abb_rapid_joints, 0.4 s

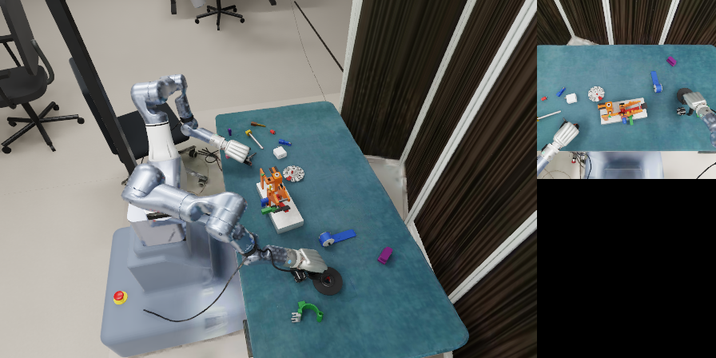R joints 58 -66 -10 -86 -36 34 -19, 433 -343 69, -27 30 -92, 96 16 -22, 56, tips -25 89 117, -39 135 135, -34 78 77, -48 82 64, -65 80 58. L joints -16 -85 -2 -81 100 60 62, 321 299 16, 35 27 -90, 65 -76 3, 44, tips -4 94 122, 12 127 148, 13 82 71, 32 78 72, 49 80 66. Camera 225 -829 1142, 12 65 -75, 98 -19 -1
T_ROB_R: MoveAbsJ [58.2,-65.6,-10.1,-86.0,-36.1,34.5,-18.9], vmax, fine, tool0;
T_ROB_R: g_MoveTo 56.3;
T_ROB_R: Set_thumb [-24.9,89.4,117.4];
T_ROB_R: Set_index [-39.3,135.2,134.8];
T_ROB_R: Set_middle [-34.3,77.5,77.1];
T_ROB_R: Set_ring [-47.5,81.6,64.4];
T_ROB_R: Set_little [-65.3,80.3,58.2];
T_ROB_L: MoveAbsJ [-15.9,-84.9,-1.5,-81.4,100.1,60.0,61.6], vmax, fine, tool0;
T_ROB_L: g_MoveTo 43.6;
T_ROB_L: Set_thumb [-4.3,94.0,122.1];
T_ROB_L: Set_index [11.8,127.2,147.7];
T_ROB_L: Set_middle [13.1,81.6,71.5];
T_ROB_L: Set_ring [32.4,78.4,72.2];
T_ROB_L: Set_little [49.3,80.3,65.6];

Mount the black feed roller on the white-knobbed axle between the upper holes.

T_ROB_R: g_MoveTo 62.3;
T_ROB_R: Set_thumb [-24.7,90.0,116.8];
T_ROB_R: Set_index [-39.3,134.8,134.8];
T_ROB_R: Set_middle [-34.2,77.5,77.0];
T_ROB_L: MoveAbsJ [-15.9,-85.0,-1.6,-81.5,99.9,60.0,61.8], vmax, fine, tool0;
T_ROB_L: g_MoveTo 35.6;
T_ROB_L: Set_thumb [-4.5,95.7,120.0];
T_ROB_L: Set_index [11.9,125.3,147.4];
